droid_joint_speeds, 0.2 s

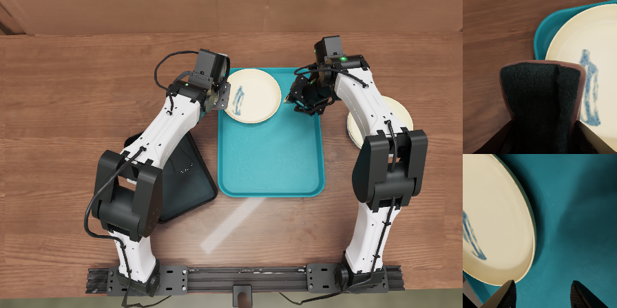R joints 6 126 103 -58 -23 33, 459 -134 84, 14 38 -91, -41 -82 -40, 37. L joints -21 115 89 -30 -5 -7, 484 77 116, 53 -14 -83, -23 -97 2, 36. Camera 51 32 900, 31 0 -95, -1 -100 -1

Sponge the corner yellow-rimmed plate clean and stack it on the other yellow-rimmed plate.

[0.07, 0.11, -0.04, 0.17, 0.04, 0.08, 0.60, 0.00, 0.00, 0.00, 0.00, 0.00, 0.00, 1.00]
